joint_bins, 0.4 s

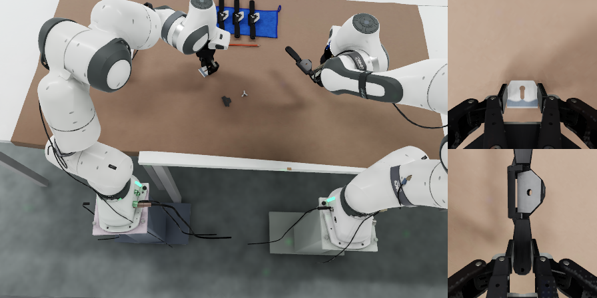R joints 34 -25 -17 -155 -9 143 -14, 407 -275 113, 17 9 -98, 65 -76 5, 24. L joints -24 14 -13 -124 6 139 16, 489 137 11, 1 -1 -100, -78 -63 0, 44. Camera -299 25 1114, 37 2 -93, 7 -100 1

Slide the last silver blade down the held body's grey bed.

136 108 120 122 126 115 82 0 128 128 128 128 128 128 128 11
